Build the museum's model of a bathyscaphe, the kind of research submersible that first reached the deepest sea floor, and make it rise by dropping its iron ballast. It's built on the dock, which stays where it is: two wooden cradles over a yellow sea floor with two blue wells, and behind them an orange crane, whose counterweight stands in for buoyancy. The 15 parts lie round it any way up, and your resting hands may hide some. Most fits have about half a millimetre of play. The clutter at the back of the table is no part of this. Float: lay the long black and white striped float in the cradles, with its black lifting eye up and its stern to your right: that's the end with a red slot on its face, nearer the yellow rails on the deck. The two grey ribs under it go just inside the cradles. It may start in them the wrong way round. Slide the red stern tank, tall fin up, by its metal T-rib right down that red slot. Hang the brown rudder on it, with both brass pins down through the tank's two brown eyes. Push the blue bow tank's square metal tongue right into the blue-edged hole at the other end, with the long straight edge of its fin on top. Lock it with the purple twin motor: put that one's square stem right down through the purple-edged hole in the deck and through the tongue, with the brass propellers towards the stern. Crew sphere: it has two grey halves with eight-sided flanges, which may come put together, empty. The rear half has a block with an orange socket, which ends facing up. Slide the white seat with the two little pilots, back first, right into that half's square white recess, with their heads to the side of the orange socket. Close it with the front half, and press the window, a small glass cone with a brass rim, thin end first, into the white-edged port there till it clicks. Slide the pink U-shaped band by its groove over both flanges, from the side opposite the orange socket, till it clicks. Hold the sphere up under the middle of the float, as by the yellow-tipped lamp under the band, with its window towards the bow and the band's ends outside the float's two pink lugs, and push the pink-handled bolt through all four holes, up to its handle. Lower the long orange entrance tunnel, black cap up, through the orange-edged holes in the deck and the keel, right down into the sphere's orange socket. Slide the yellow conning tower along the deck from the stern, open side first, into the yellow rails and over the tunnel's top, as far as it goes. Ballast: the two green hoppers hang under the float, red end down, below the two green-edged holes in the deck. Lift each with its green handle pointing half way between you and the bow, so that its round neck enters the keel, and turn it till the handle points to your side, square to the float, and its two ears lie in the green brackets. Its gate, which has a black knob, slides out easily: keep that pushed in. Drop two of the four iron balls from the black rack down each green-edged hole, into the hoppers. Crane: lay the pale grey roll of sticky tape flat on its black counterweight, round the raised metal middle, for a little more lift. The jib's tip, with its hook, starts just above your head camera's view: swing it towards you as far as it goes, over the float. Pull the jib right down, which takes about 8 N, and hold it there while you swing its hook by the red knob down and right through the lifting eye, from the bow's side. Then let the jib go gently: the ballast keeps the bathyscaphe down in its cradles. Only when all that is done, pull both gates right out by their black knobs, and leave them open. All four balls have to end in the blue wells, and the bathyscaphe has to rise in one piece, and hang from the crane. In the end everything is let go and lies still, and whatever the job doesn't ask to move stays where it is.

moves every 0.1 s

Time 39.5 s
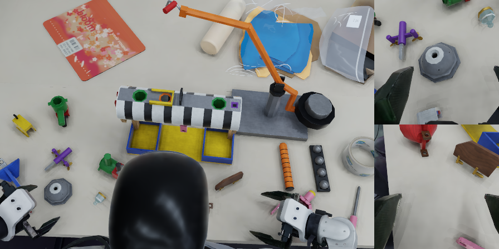C560 R541721316416540538536488593082e568686259 L429716321550559563564524427082e428683253

R500477501 L500479500
R500455501 L501458501
R499446508507502497500 L503452505504501494500
R499450515514503495500 L504459509508501489500
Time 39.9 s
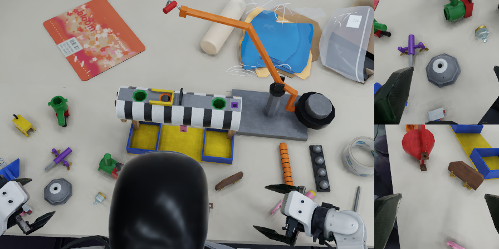C560 R541708317418542539536485592082e571680256 L430705321552557564564523427082e426679252

R498460518518504492500 L503470509510501484500
R497466518520505490500 L503475509510501483500
R493473515520505489500 L503477510511501482500
R490478514520505488500 L503478509511501482500
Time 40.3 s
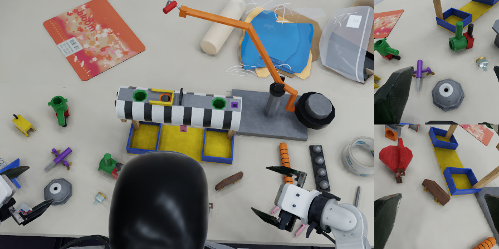C560 R539698323425540553538460584082e572677254 L431696325563537569568518429082e426682255

R487483512519505488500 L504479509510502481500
R486487510519505488500 L504479508510502481500
R484490509519505488500 L504479508510502481500e499504509
R482492508519505488500 L504480508510502481500e499503508
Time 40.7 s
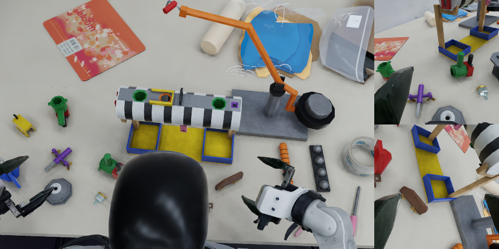C560 R534693327434536566535437569082e570679252 L432689328570513571570511429082e427685259

R479494507519505488500 L504479509511502482500
R478495507519505488500 L504477510511502482500
R477496508519505488500 L504478509511502482500
R477495509519505488500e497510507 L504479509510502481500
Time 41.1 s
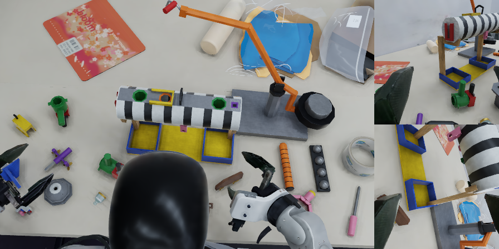C560 R527692331443529577528419551082e567683252 L433682332571488570570505429082e427688263

R477495510518505489500e490520510 L503487505506501487500
R477494511518505489500 L501494502502501494500
R477492515519505489500 L501498501
R475491516518504486500
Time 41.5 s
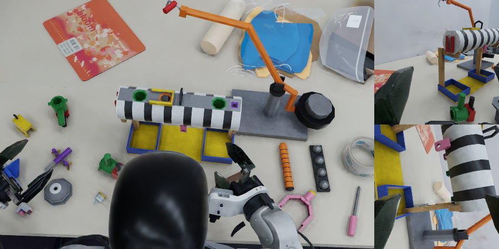C560 R520689337452516586520406529082e559694256 L434680333570480569570502429082e428689264

R475491520517503486500 L501498500
R479491522515504489500 L501498500e496494499
R485495517511503492500 L501498500e496494499
R488496514508502494500
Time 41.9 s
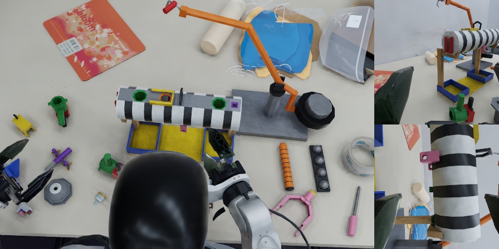C560 R514686345457507590508401512082e553700266 L434679333571480568570502428082e427688264

R490495513507501495500e486508514
R491493513506501496500e486507514
R492496510505500496500
R494496508504500497500
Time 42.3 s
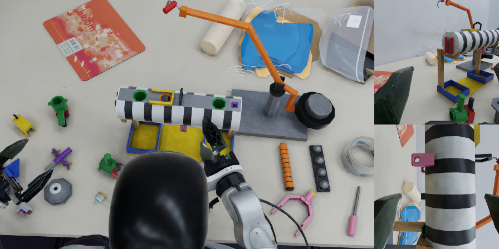C560 R512684350459504591503400505082e550702271 L434679333570480568570502428082e427688264

R493495506504500498500
R493494506504500499500
R493494506504500499500
R493494505505500499500
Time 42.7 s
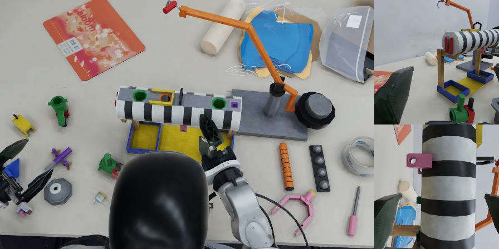C560 R512684352460502592501400502082e549703273 L434679333570480568570502428082e427688264

R493495503504499499500 Le496494499
R494496501 Le496494499
R495495499
R496496498
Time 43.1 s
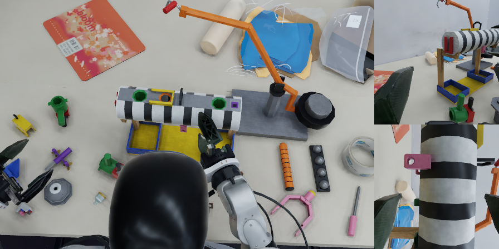C560 R511684353461501592500400501082e549703275 L434679332570480568570502428082e426687263

R496496498
R495496498
R496496498
R498496499
R499498500
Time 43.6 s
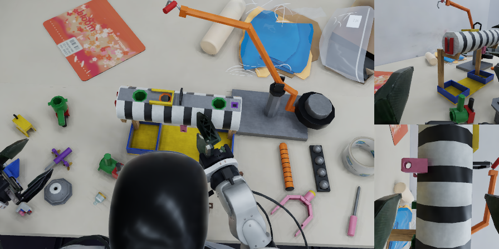C560 R510683353459499591500400499082e549703275 L434679333570480568570502429082e426687263

hold
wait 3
R498500506
R496500512
R494501516
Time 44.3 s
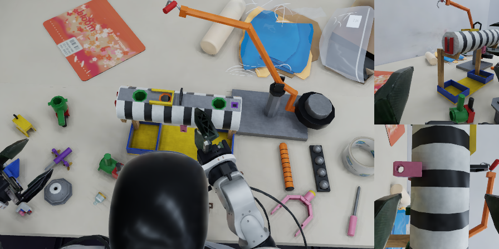C560 R509681356459498591500400497082e548703278 L434679333570480568570502428082e426687263

R495503516
R497503511
R498503509
R498502509
